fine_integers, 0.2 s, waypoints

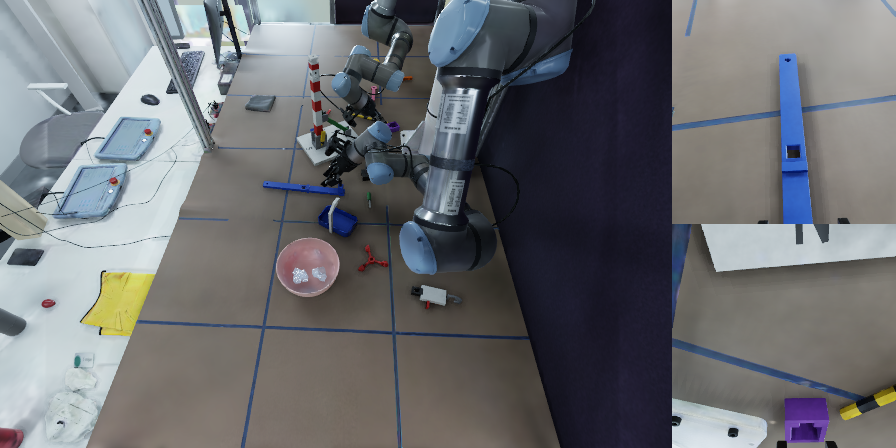R 215 -117 75, -59 -29 -76, 43 -90 0, 29. L 447 241 75, 62 -6 -79, -11 -99 -2, 48. Camera 360 1117 1016, 3 -58 -82, -100 -4 -2
21451,-11655,7481,27352,6189,-10171,2894,44669,24137,7525,29431,-1781,10199,4756

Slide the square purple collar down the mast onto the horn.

21635,-12229,7295,27377,6197,-10127,2983,44636,24082,7544,29440,-1800,10140,4784
